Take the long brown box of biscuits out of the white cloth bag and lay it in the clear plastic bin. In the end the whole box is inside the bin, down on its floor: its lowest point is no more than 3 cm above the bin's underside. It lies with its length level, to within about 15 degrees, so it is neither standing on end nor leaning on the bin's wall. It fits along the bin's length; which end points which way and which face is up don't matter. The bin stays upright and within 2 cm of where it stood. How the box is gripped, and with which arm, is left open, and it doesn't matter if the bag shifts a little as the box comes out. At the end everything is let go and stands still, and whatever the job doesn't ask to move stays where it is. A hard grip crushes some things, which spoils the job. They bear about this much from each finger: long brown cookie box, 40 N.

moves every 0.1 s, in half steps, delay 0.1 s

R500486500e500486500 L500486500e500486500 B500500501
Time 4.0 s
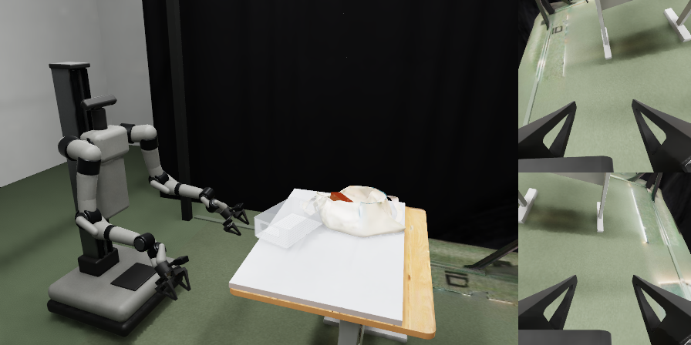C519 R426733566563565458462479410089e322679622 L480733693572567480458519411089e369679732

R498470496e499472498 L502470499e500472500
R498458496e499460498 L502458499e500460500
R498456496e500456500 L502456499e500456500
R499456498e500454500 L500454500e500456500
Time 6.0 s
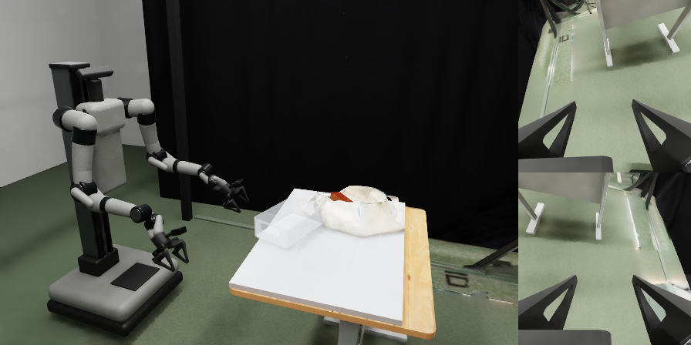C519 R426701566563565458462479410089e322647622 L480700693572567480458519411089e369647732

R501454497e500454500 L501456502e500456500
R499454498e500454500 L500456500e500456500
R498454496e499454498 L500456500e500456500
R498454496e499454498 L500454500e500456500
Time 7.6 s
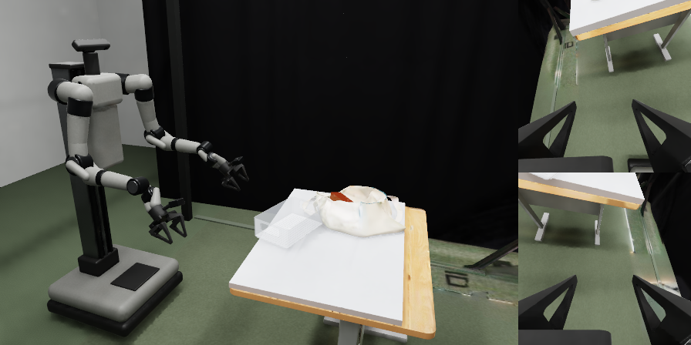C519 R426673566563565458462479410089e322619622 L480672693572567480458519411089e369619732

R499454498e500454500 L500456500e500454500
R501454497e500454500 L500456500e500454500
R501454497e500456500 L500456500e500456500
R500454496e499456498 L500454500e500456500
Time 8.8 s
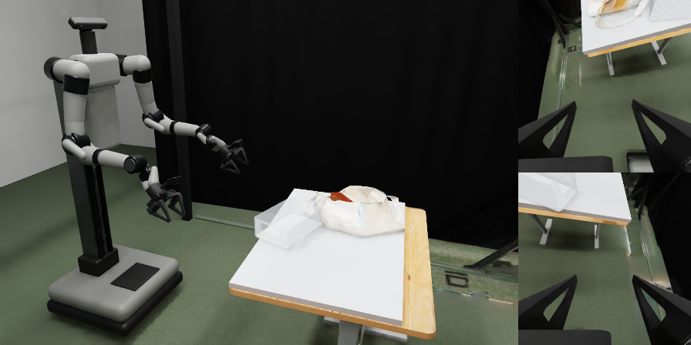C519 R426652566563565458462479410089e322598622 L480651693572567480458519411089e369598732

R498454496e500454500 L500456500e500456500
R499456498e500458500 L500456500e500458500
R498472496e499472498 L500472500e500472500
R498486496e499484498 L500486500e500484500
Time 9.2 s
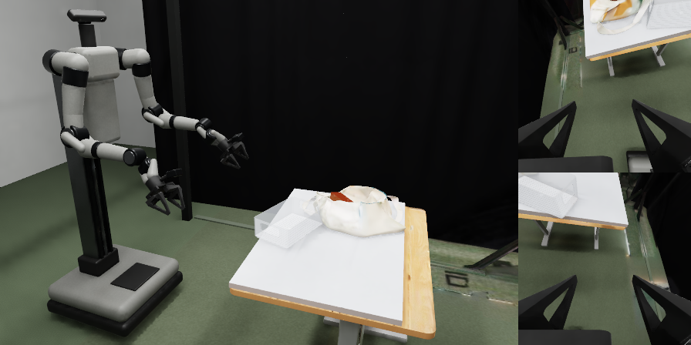C519 R426645566563565458462479410089e322593622 L480644693572567480458519411089e369592732

R498494496e500494500 L500494500e500494500
R501494497e500496500 Le500496500
R498496496e499496498 Le500498500
R498496496
R499496498
R499496498
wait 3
L489492489502510506500
L476484480505518513500
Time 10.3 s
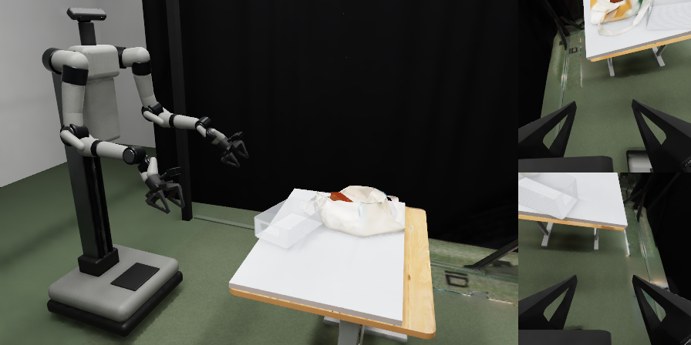C519 R426645566563565458462479410089e322592622 L480644693571568480456519412089e370590733

L466474465510530519500
L461466458511536521500
L460460456512540523500
L460460461513538525500
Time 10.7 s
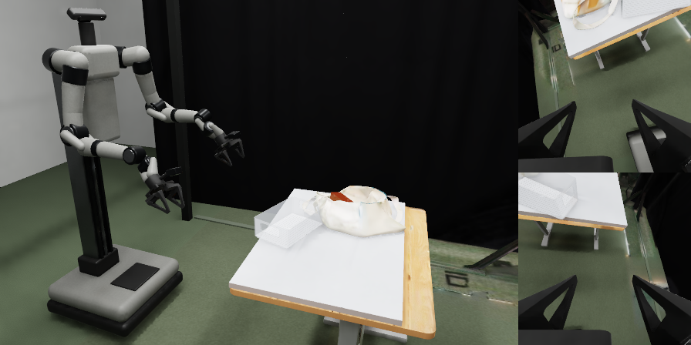C519 R426645566563565458462478410089e322592622 L471639685553579471434517426089e375585739

L460460461513538525500
L459460459512540523500
L460460461512540523500
L460460462512538523500
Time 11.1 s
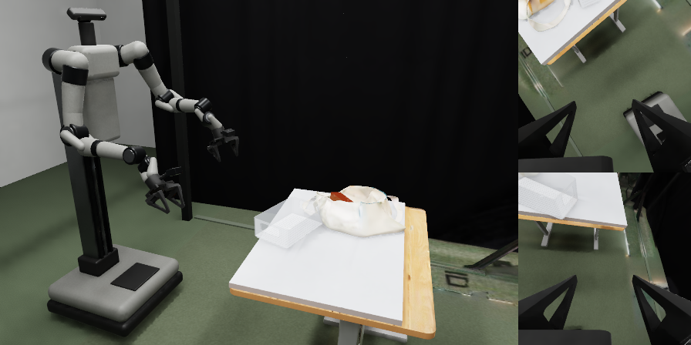C519 R426645565563565458462478410089e322592622 L461633675529590466414508450089e385574743

L470462469510530519500
L476472480509524516500
L487484490504512509500
L497494499
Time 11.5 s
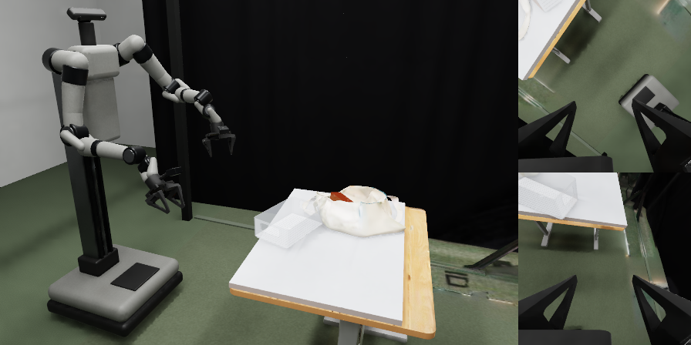C519 R426645565563565458462478410089e322592622 L456627670513593467406501466089e392565743

L500500504
L497500503
hold
hold
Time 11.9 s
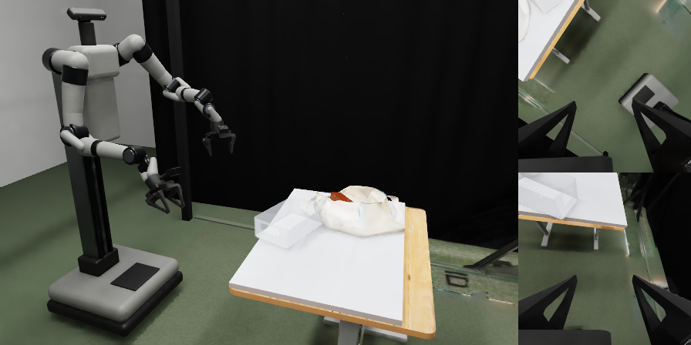C519 R426645566563565458462479410089e322592621 L456628670513594467406501465089e394564742

hold
B505500500
B510500500
B515500500
B518500500
B519500500
B519500500
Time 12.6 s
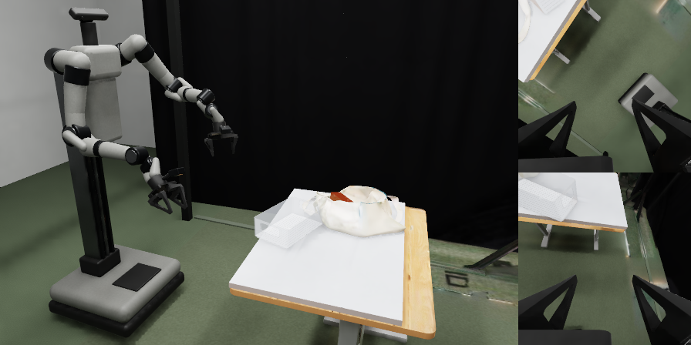C519 R429645564563565458462479410089e325592620 L460628669513594467406501465089e397564741

B519501500
B520501500
B520501500
B520501500
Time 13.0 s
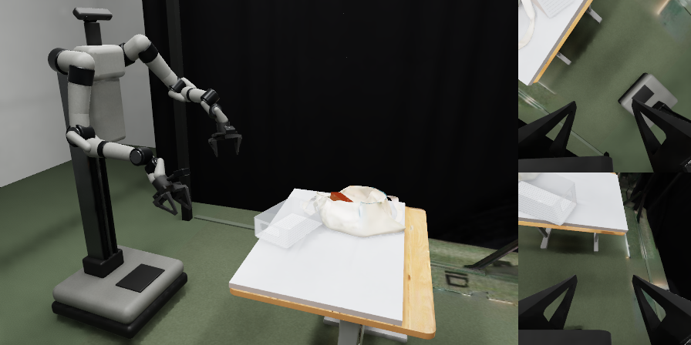C519 R434645562563565458462479410089e330592618 L464628667513594467406501465089e401564739

B519501500
B519500500
B519500500
B519501500
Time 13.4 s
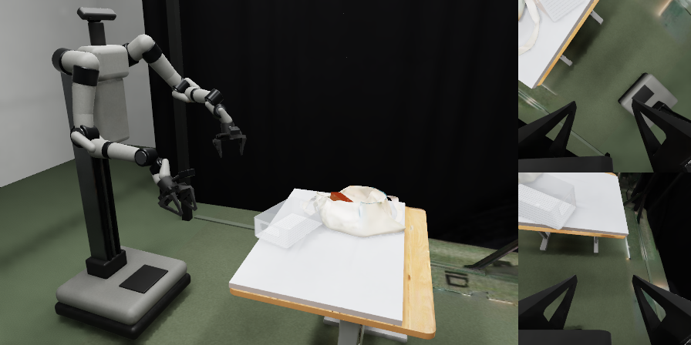C519 R438645560563565458462479410089e335592616 L469628665513594467406501465089e406564737

B520501500
B520501500
B520501500
B519500500
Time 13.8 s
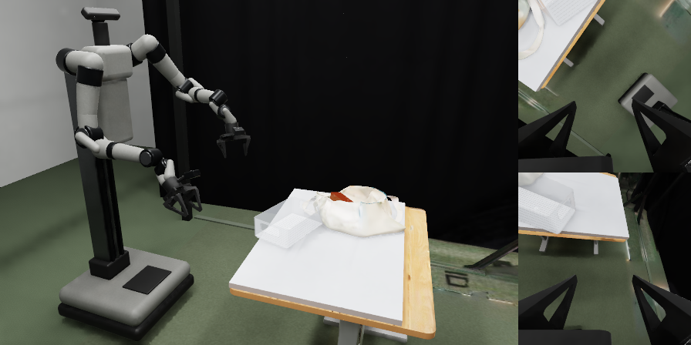C519 R443645558563565458462479410089e340592614 L474628663513594467406501465089e411564736

B519500500
B519501500
B519501500
B519501500
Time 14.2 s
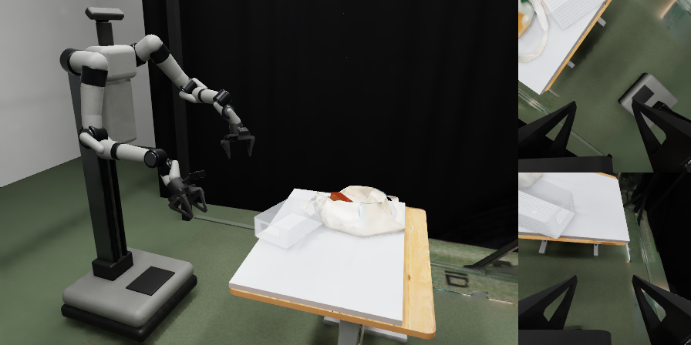C519 R448645556563565458462479410089e344592613 L478628661513594467406501465089e415564734

B519501500
B519501500
B520501500
B520501500
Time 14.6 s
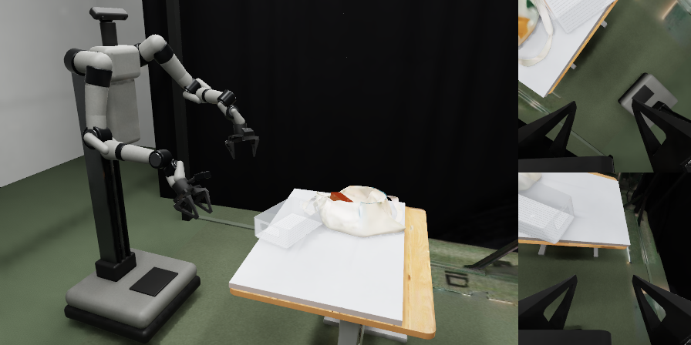C519 R452645554563565458462479410089e349592611 L483628659513594467406501465089e420564732

B520501500
B520501500
B519500500
B519500500
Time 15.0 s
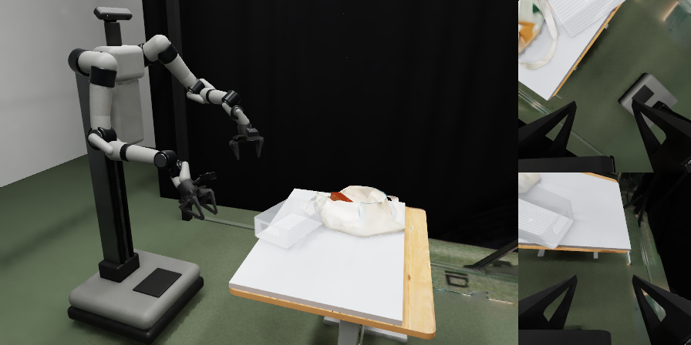C519 R457645553563565458462479410089e354592609 L488628657513594467406501465089e425564730

B519500500
B519501500
B520501500
B520501500
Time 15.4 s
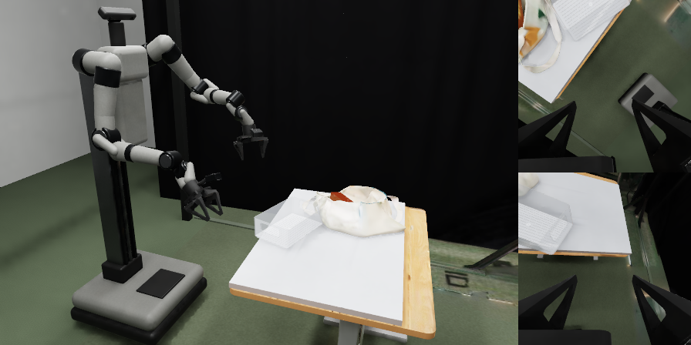C519 R462645551563565458462479410089e358592607 L492628655513594467406501465089e430564728

B520501500
B519501500
B519501500
B519501500
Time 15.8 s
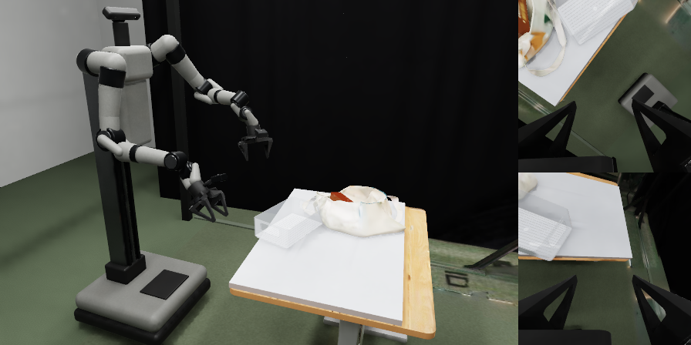C519 R467645549563565458462479410089e363592605 L497628654513594467406501465089e434564726

B519501500
B519500500
B519500500
B519500500
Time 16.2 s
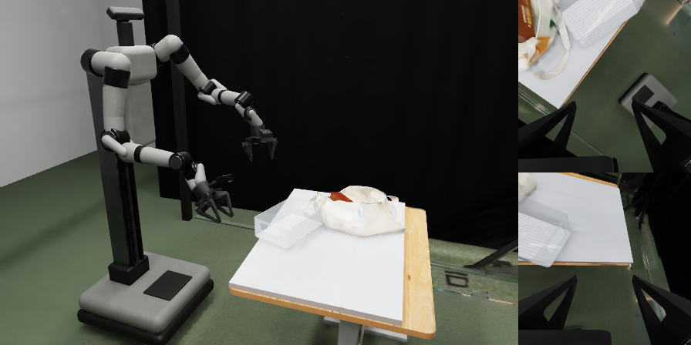C519 R471645547563565458462479410089e368592603 L502628652513594467406501465089e439564724

B520501500
B520501500
B520501500
B520501500
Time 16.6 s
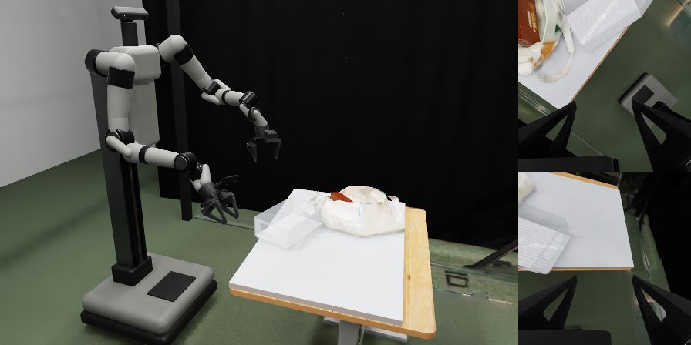C519 R476645545563565458462479410089e372592601 L507628650513594467406501465089e444564722

B519501500
B519501500
B519501500
B519501500
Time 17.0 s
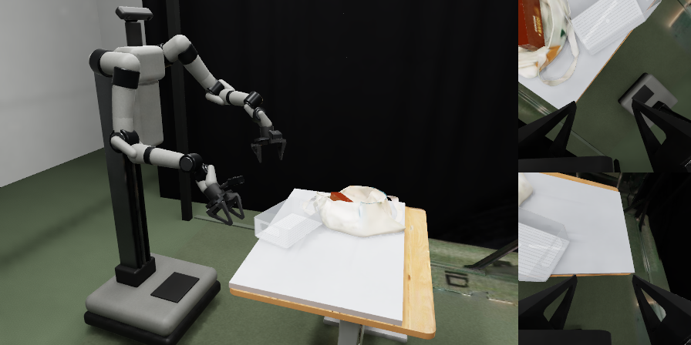C519 R481645543563565458462479410089e377592599 L511628648513594467406501465089e448564720

B519500500
B519500500
B520500500
B520501500
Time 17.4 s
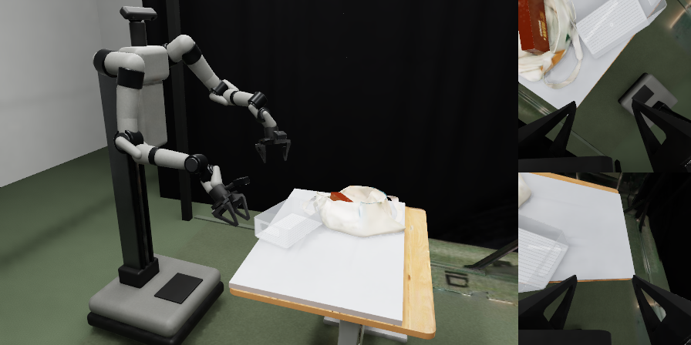C519 R485645541563565458462479410089e382592597 L516628646513594467406501465089e453564718

B520501500
B520501500
B519501500
B519501500
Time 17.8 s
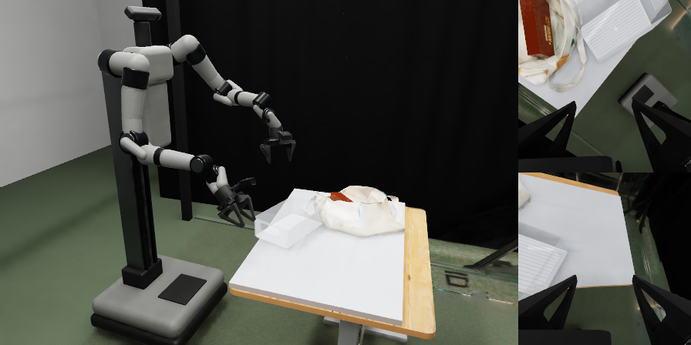C519 R490645539563565458462479410089e387592595 L521628644513594467406501465089e458564716

B519501500
B519501500
B519501500
B519500500
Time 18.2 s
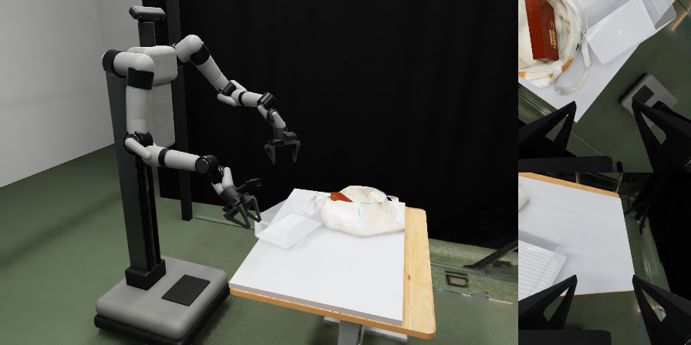C519 R495645537563565458462479410089e391592593 L525628642513594467406501465089e462564715

B519500500
B520500500
B520501500
B520501500
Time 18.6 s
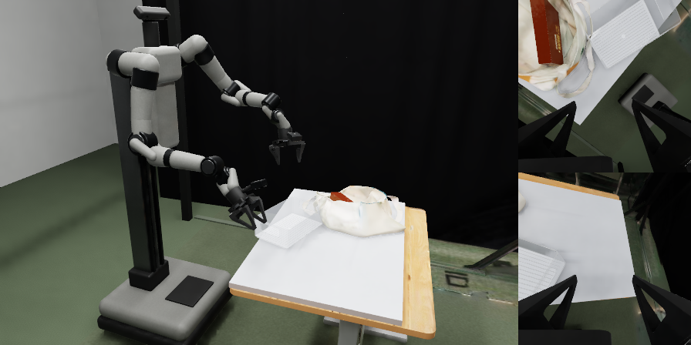C519 R499645535563565458462479410089e396592592 L530628640513594467406501465089e467564713

B520501500
B519501500
B519501500
B519501500
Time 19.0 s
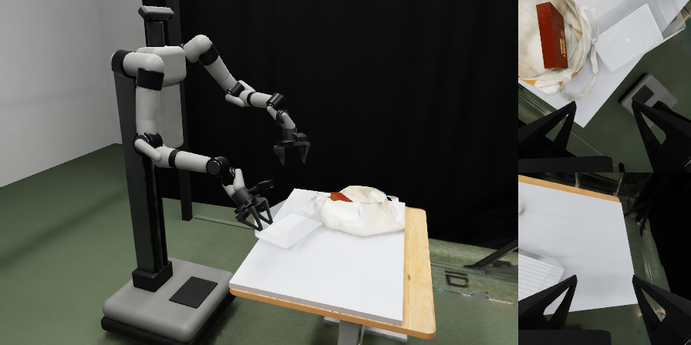C519 R504645533563565458462479410089e401592590 L535628638513594467406501465089e472564711

B519501500
B519501500
B520500500
B520500500
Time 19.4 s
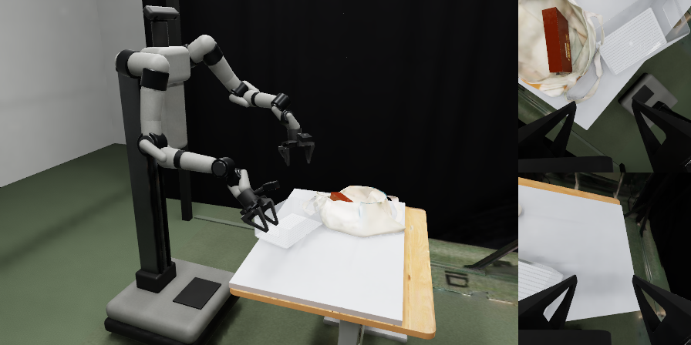C519 R509645532563565458462479410089e405592588 L539628636513594467406501465089e476564709

B520500500
B519501500
B519501500
B519501500
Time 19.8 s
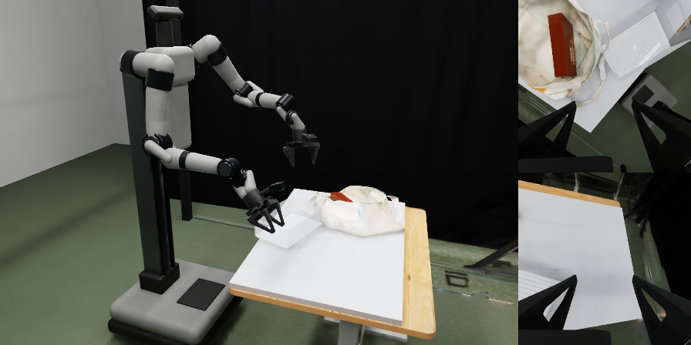C519 R514645530563565458462479410089e410592586 L544628634513594467406501465089e481564707

B519501500
B520501500
B520501500
B520501500
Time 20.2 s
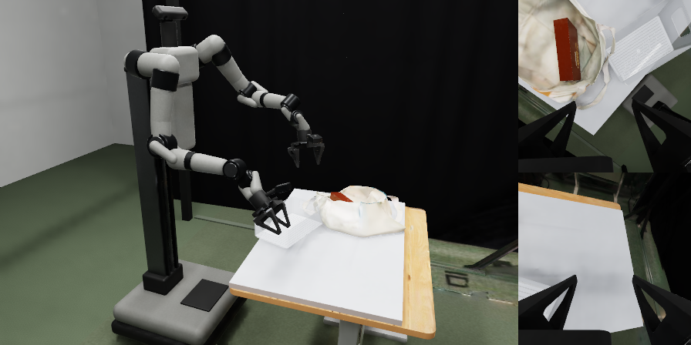C519 R518645528563565458462479410089e415592584 L549628633513594467406501465089e486564705

B519500500
B519500500
B519500500
B519501500
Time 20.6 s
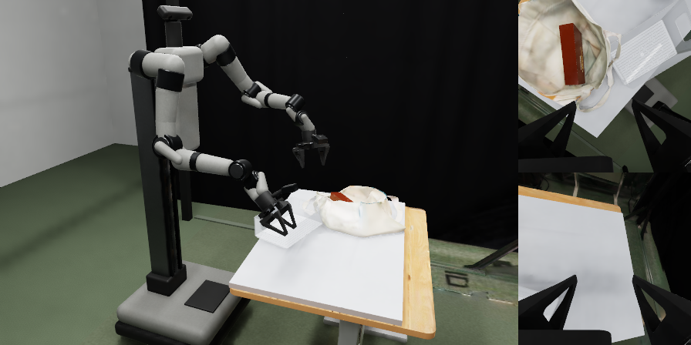C519 R523645526563565458462479410089e419592582 L554628631513594467406501465089e491564703

B519501500
B519501500
B520501500
B520501500
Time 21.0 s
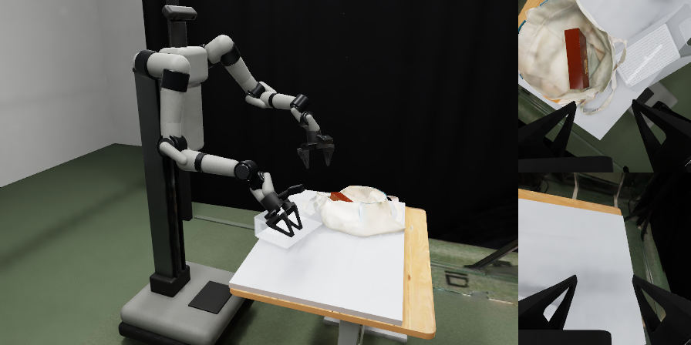C519 R528645524563565458462479410089e424592580 L558628629513594467406501465089e495564701

B520501500
B520501500
B519501500
B519500500
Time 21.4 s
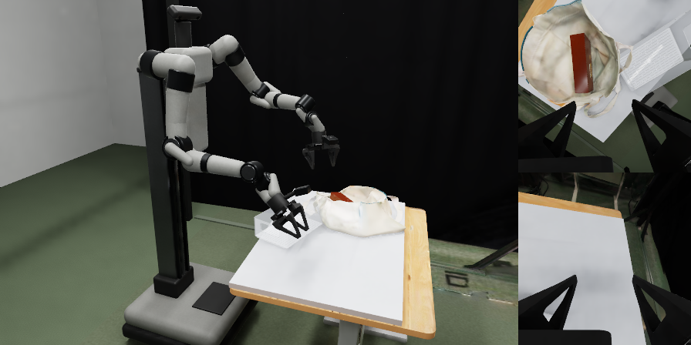C519 R532645522563565458462479410089e429592578 L563628627513594467406501465089e500564699

B519500500
B519500500
B519501500
B519501500
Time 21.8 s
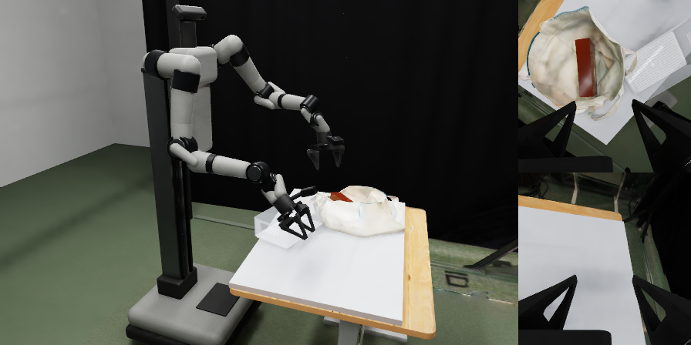C519 R537645520563565458462479410089e433592576 L568628625513594467406501465089e505564697

B519501500
B520501500
B520501500
B520501500
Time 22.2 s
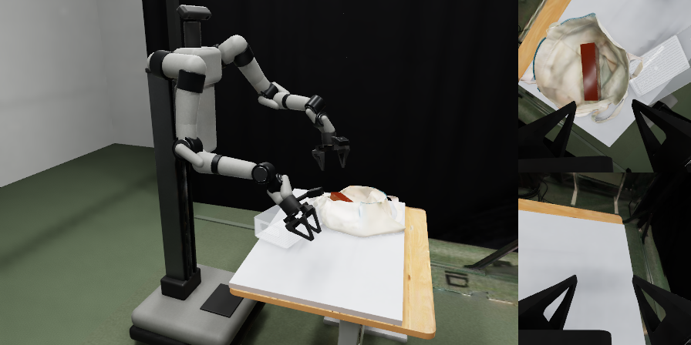C519 R542645518563565458462479410089e438592574 L572628623513594467406501465089e509564695

B520501500
B519501500
B514500500
B509500500
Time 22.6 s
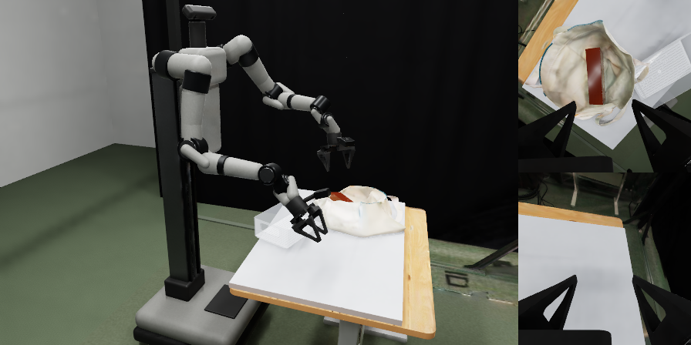C519 R546645516563565458462479410089e442592573 L577628621513594467406501465089e513564694

hold
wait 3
B506499500
B510498500
B515496500
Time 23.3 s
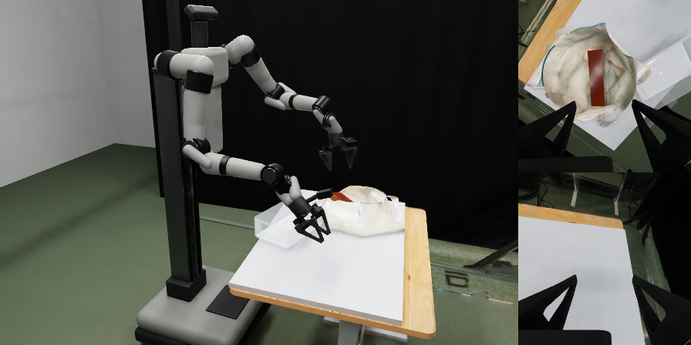C519 R548645516563565458462479410089e444592571 L578628620513594467406501465089e516564693

B518495500
B518495500
B518495500
B518495500
